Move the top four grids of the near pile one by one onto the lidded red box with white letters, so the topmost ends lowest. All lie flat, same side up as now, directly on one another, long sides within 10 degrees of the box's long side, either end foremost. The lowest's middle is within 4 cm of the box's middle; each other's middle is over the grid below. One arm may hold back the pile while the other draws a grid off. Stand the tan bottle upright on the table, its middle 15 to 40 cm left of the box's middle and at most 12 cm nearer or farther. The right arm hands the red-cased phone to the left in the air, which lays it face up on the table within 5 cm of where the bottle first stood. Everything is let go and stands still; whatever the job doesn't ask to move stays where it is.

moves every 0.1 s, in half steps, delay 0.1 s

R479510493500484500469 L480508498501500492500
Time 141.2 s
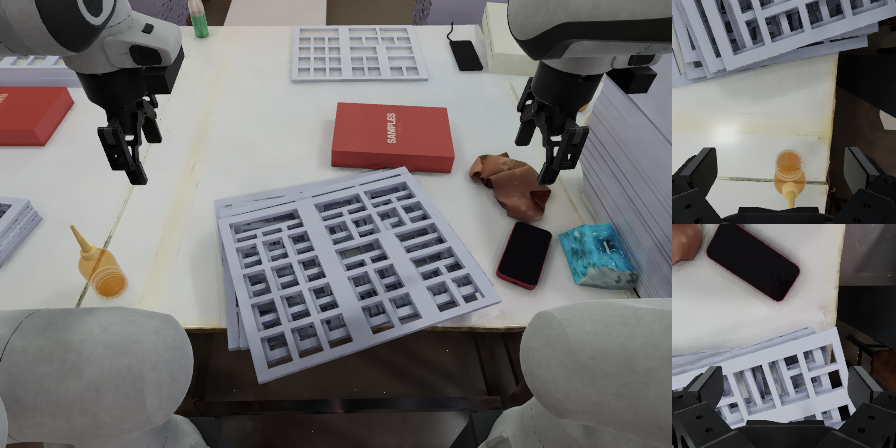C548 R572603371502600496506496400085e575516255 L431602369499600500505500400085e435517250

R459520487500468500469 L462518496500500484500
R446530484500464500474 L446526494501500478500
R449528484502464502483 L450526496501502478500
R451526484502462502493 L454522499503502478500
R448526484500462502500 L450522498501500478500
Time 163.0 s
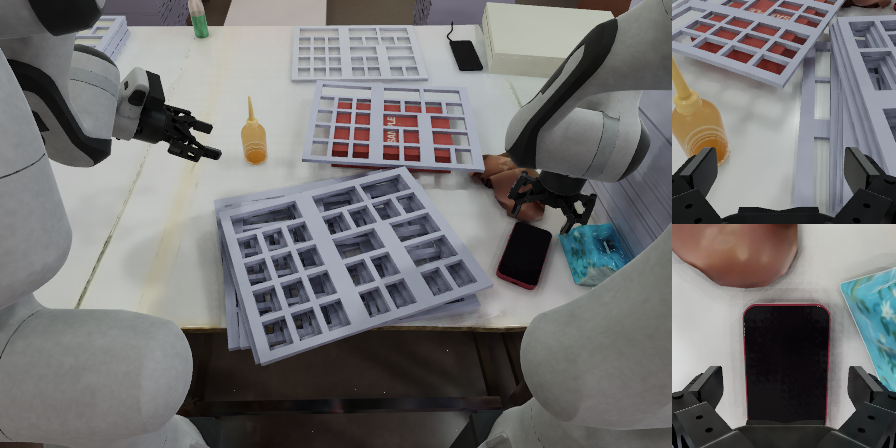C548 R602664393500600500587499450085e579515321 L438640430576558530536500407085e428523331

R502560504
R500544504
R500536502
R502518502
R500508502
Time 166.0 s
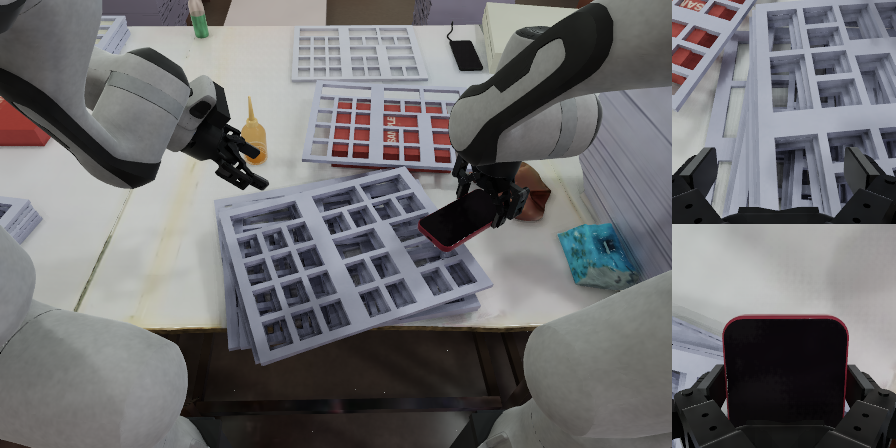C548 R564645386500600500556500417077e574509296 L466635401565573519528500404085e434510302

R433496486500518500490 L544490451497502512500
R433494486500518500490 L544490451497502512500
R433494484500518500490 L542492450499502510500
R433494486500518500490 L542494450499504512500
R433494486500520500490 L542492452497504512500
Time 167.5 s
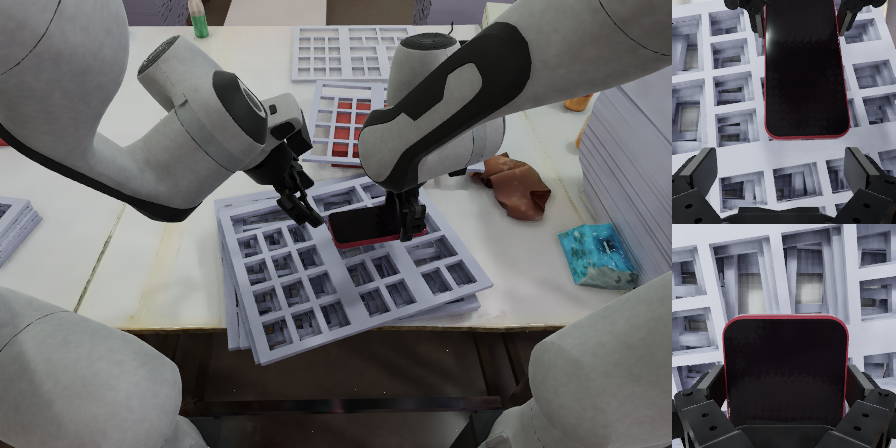C548 R526644378500600500523500403077e568509296 L492631375551585510520499402085e434509280

R486498498500502500490 L505498489500500502500
R486496498500504500490 L507500489
R482496496 L509496489502502504500
R484498498 L507496489
R492498501 L503498492
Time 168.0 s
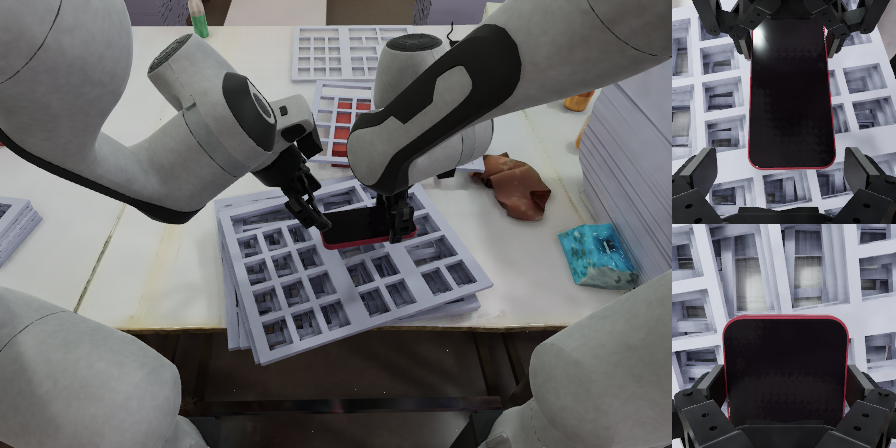C548 R522644377500600500521500402077e567509296 L494630373550586509519499402085e434509278

L498500496
hold
hold
L510520497
L521538496500498500500
L518534498
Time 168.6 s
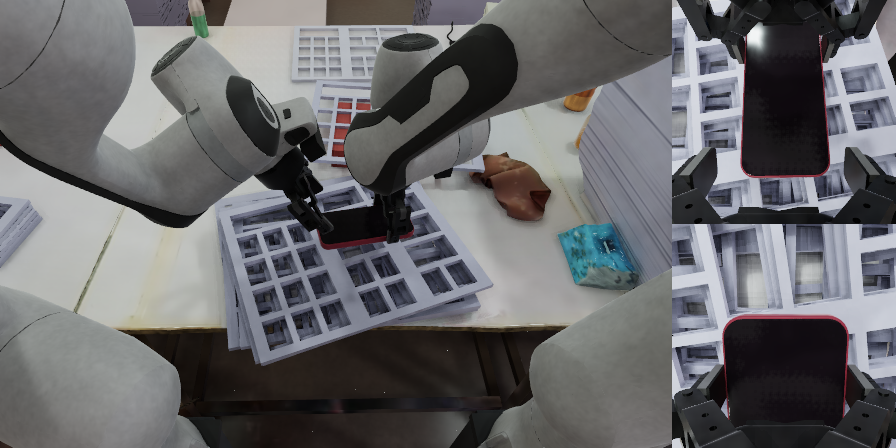C548 R521644377500600500521500402077e567509297 L495632372549587509520499402085e434509278

L513524506
L513516508
L514528502
L514526502
L508510503
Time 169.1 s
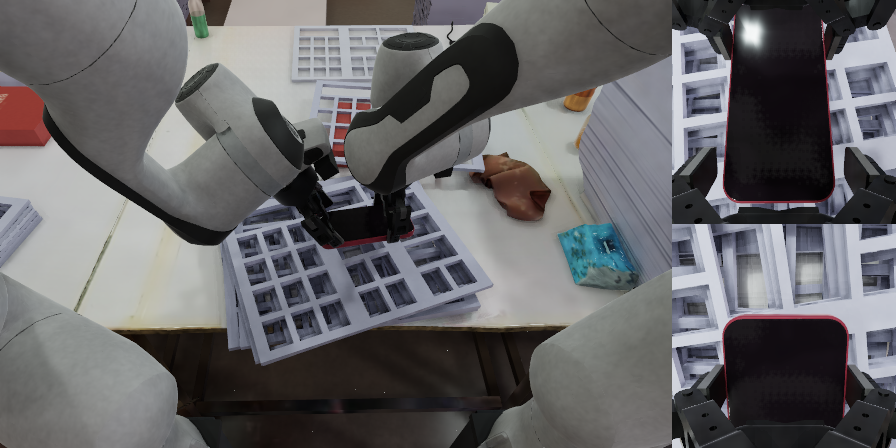C548 R521644377500600500521500402077e567509297 L499640372549587509520499402085e438509288

L506508503
L506510503
L508514503
L508514503
L508512501
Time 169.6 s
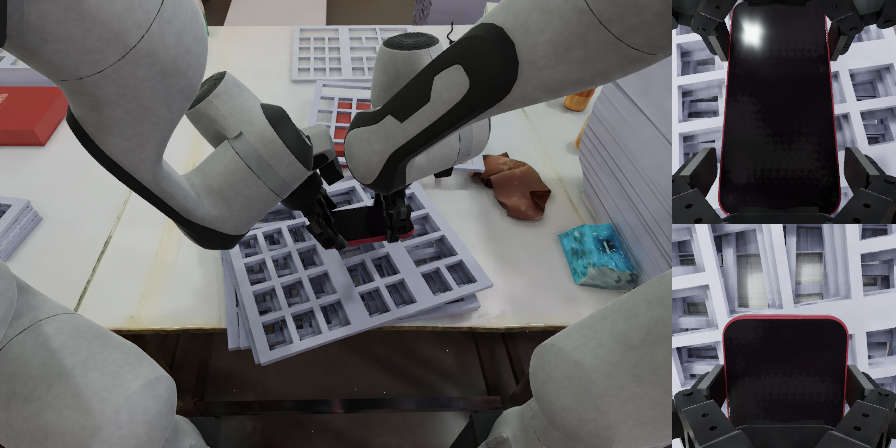C548 R521644377500600500521500402077e567509296 L501642372549587509520499402085e441509291

L506508501
L504504500
L502502502500498502466
L500502502500498502466
L500502500502500502469
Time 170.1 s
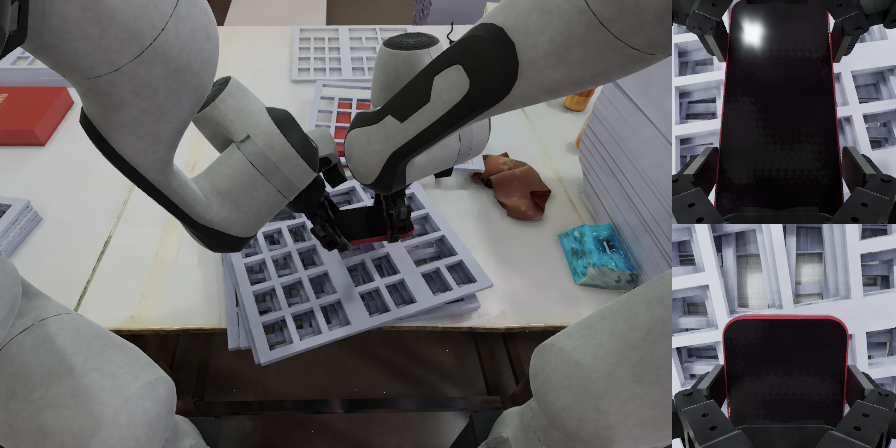C548 R522644377500600500521500402077e567509296 L502644373549587510521499402080e442509293

L500502500502502500474
L500502500502502500474
L500502498500502500474
hold
hold
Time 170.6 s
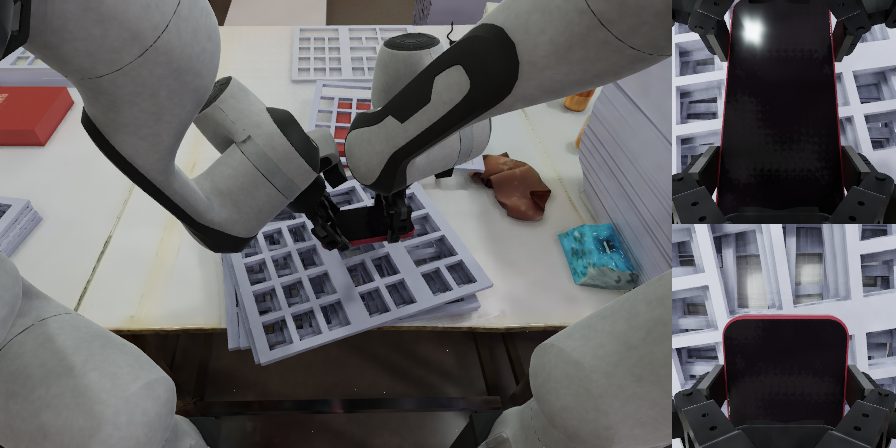C548 R522644377500600500521500402077e567509296 L502644373549587510521499402077e442509293

R498500500500502500514
R498498500500502500508
R494476495500498500508
R491454491500494500500
R487462486500480500500 L476498501
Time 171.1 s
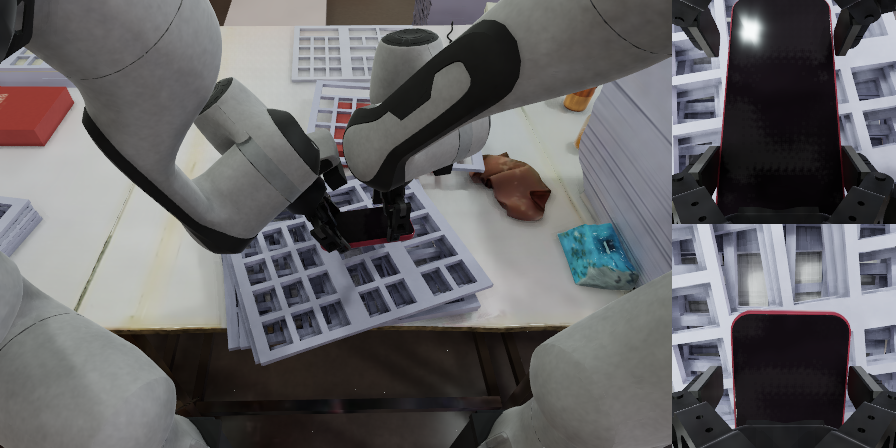C548 R521641377500600500522500402085e567509295 L502644372549587509520500402077e442509293

R488488482500468500500 L450498500
R488512482498464500500 L430498496
R490510485500464500500 L432496494
R487504486500464500500 L436498495
R490504485500464500500 L434500496
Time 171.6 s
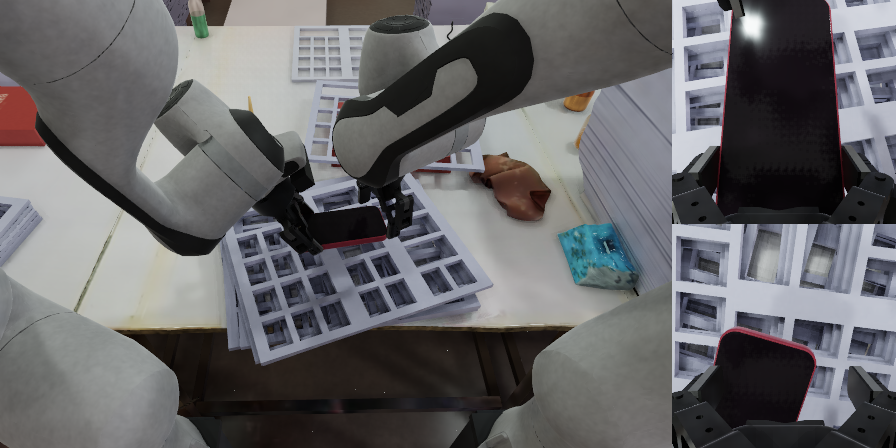C548 R517637373500600500551500414085e569509290 L489645371548587510520500402077e438509289

R490506485500464500500 L432500496500502500490
R490508485500464500500 L434498496
R490508485500464500500 L434498494500502498490
R490508485500464500500 L434498494
R489510487500464500500 L432498494500502498490
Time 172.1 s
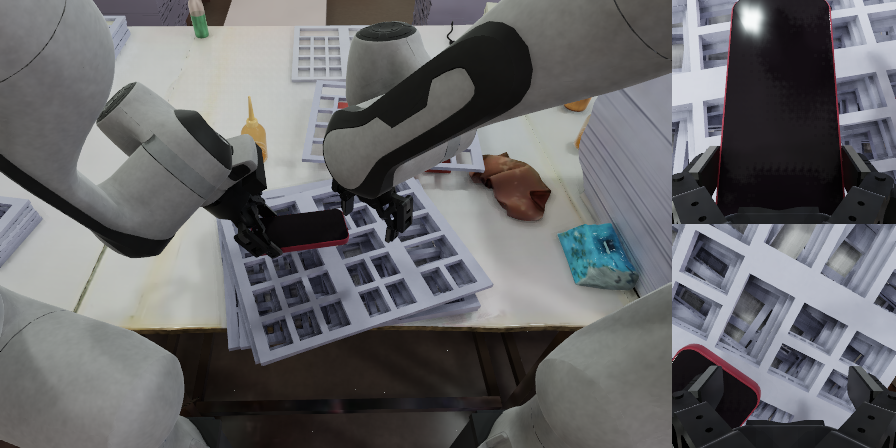C548 R513638369500600499577499437085e569509290 L471646370548587509519500402077e434509285

R489510487502464500500 L434498496
R489510487502462500500 L434498496500504500490
R490512485500462500500 L434500494
R489510487500464500500 L434498494
R489510489500464502500 L434498494
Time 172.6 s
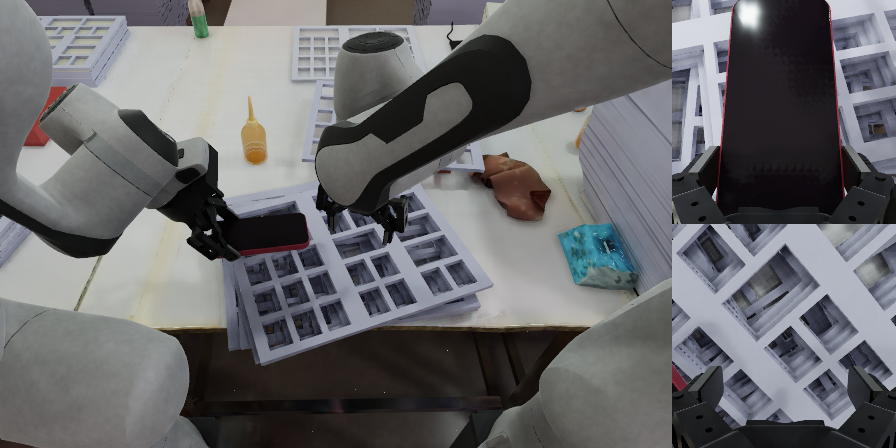C548 R509639365501600500595499468085e569509290 L454646369548587508517500401077e431509282

R489510487500464502500 L434498494500502498490
R488512484500464500500 L434498494
R488512484500464500500 L432500496
R487512486500464500500 L432502496498502500490
R489510489500464500500 L434502496
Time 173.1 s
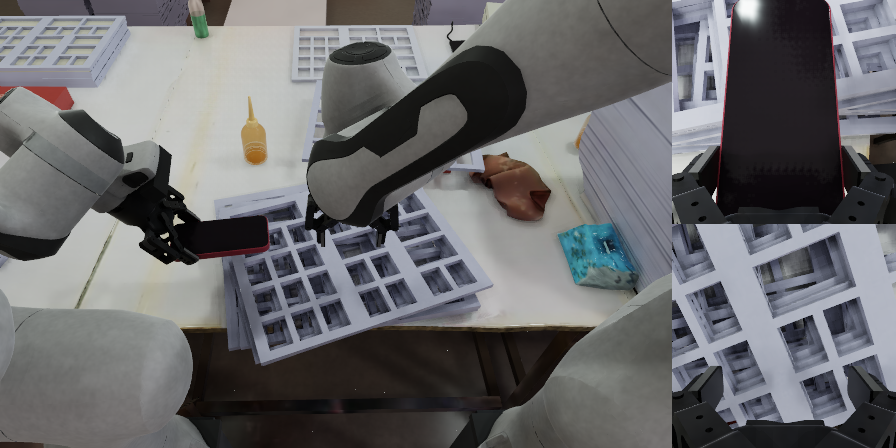C548 R505640361500600500600500503085e569509290 L437646368549587508516500401077e429509282

R489510489500464500500 L434500496498504498490
R487512486500464500500 L434498496
R487512486500464500500 L432500496
R495508493500480500500 L432500496
R502506500 L434502494500502500490
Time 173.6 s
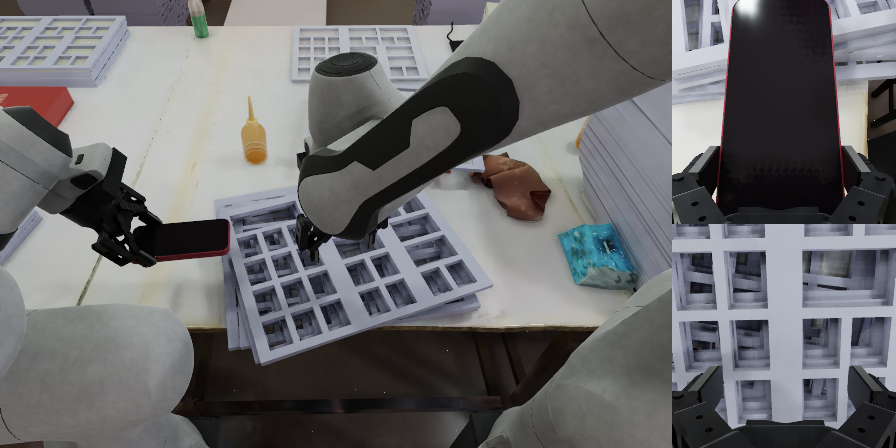C548 R502641358500600499594500535085e568509291 L419647367549587507514500401077e427509287

R506504503 L434502494
R502504500 L436504495500502498490
R502504500 L434508492
R502504500 L432512492500502498490
R502504500 L462506498
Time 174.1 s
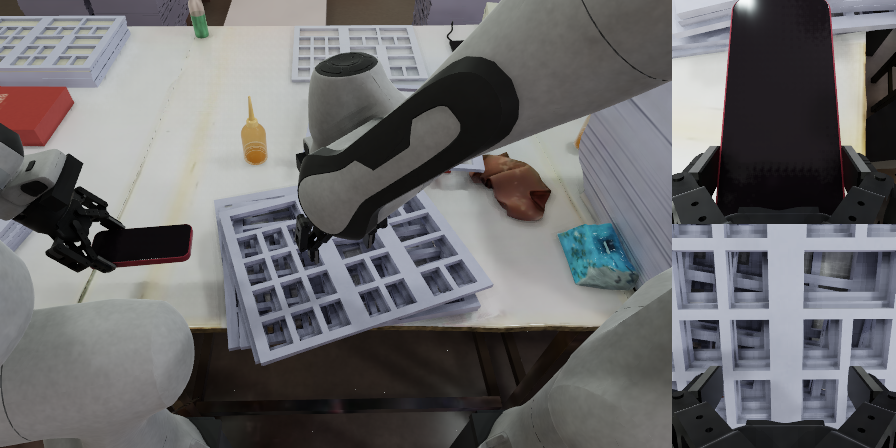C548 R502641358500600499594500535085e568509291 L402649365549587507513500401077e423510294

R502504500 L472512497
L474516497500502500490
L462522494
L476512497
L490510499
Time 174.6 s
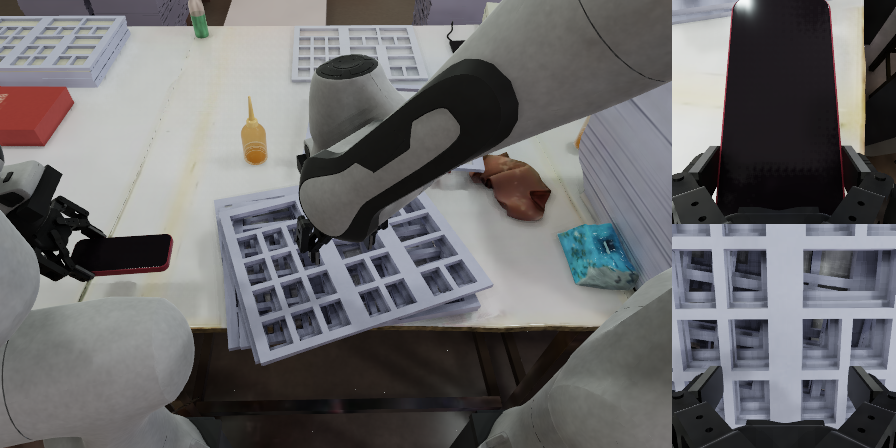C548 R502642358500600499594500535085e568509292 L394653364549587505511500401077e421512302

L492512497
L488518497
L488514499
L492510499
L492510499
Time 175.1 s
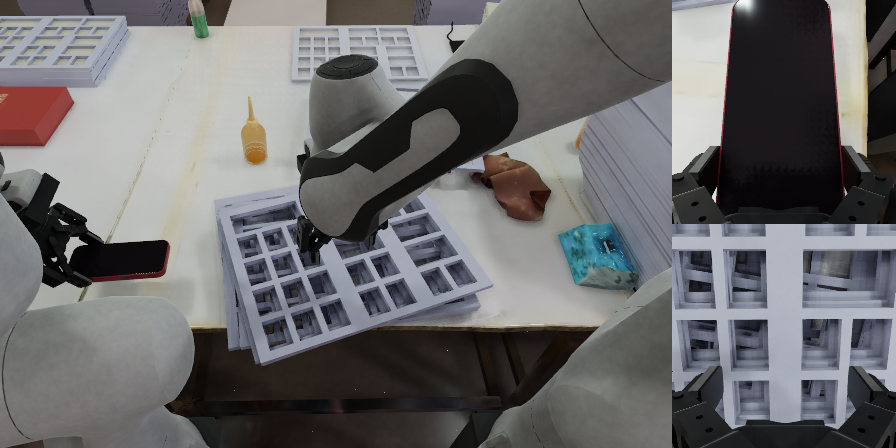C548 R502642358500600499594500535085e568509292 L392657363549587505511500401077e419513306

L490512497
L490510499
L494504499
hold
hold
